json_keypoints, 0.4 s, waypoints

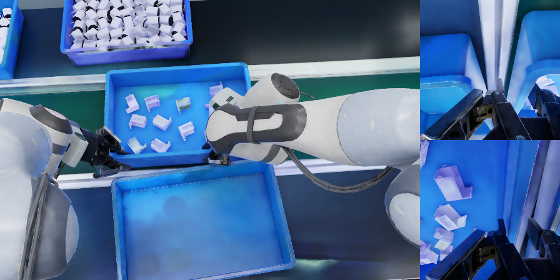R 499 1 81, 1 46 -89, -100 1 0, 33. L 495 217 76, -3 -63 -78, 100 -3 -1, 34. Camera 51 31 1081, 44 -4 -90, -8 -100 0
{"right": {"points": [498.1, -53.5, 188.0, 525.5, 1.1, 81.3, 472.1, 1.9, 81.4]}, "left": {"points": [498.8, 291.9, 169.7, 522.3, 215.8, 76.0, 468.7, 217.5, 76.5]}}

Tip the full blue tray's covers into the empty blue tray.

{"right": {"points": [500.4, -51.8, 180.2, 529.5, 3.4, 74.2, 475.5, 4.0, 73.4]}, "left": {"points": [503.8, 290.9, 160.8, 530.6, 215.2, 67.7, 477.1, 215.9, 67.1]}}
